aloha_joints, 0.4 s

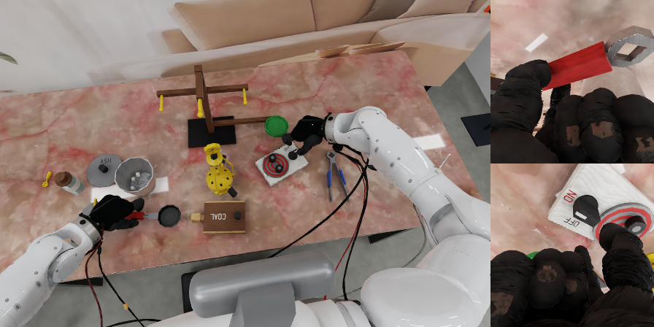R joints -56 -35 42 -78 -39 -38 16, 469 -255 91, -31 41 -86, -89 -43 12, 28, tips 11 -126 199, 7 -168 198, 8 -122 130, 21 -121 123, 31 -118 111. L joints 103 -23 -64 -101 43 -15 8, 345 251 54, -14 -56 -82, 98 -20 -3, 17, tips -2 126 187, -6 161 189, -1 122 125, 9 123 120, 18 125 100. Camera 78 -32 914, 40 -7 -91, -17 -99 0
[1.800, -0.401, -1.114, -1.758, 0.756, -0.265, 0.140, 0.18, -0.002, 0.126, 0.187, -0.006, 0.161, 0.189, -0.001, 0.122, 0.125, 0.009, 0.123, 0.120, 0.018, 0.125, 0.100, -0.984, -0.603, 0.726, -1.357, -0.686, -0.661, 0.280, 0.29, 0.011, -0.126, 0.199, 0.007, -0.168, 0.198, 0.008, -0.122, 0.130, 0.021, -0.121, 0.123, 0.031, -0.118, 0.111]

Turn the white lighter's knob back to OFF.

[1.758, -0.477, -1.072, -1.669, 0.828, -0.306, 0.173, 0.00, -0.002, 0.126, 0.187, -0.006, 0.161, 0.189, -0.001, 0.122, 0.125, 0.009, 0.123, 0.120, 0.018, 0.125, 0.100, -0.984, -0.603, 0.726, -1.357, -0.686, -0.661, 0.280, 0.28, 0.010, -0.125, 0.199, 0.007, -0.168, 0.198, 0.008, -0.122, 0.130, 0.021, -0.121, 0.123, 0.031, -0.118, 0.111]
